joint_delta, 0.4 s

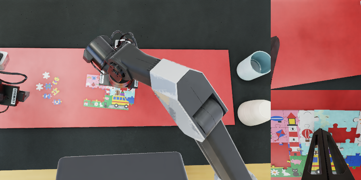R joints 44 139 -107 47 -12 50, 336 -28 33, 9 1 -100, -12 -99 -2, 2. L joints -10 101 -44 7 1 2, 308 272 82, 27 -6 -96, -21 -98 1, 95. Camera 150 -3 852, 19 -9 -98, -4 -100 8

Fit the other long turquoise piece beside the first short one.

R500495504499500498500
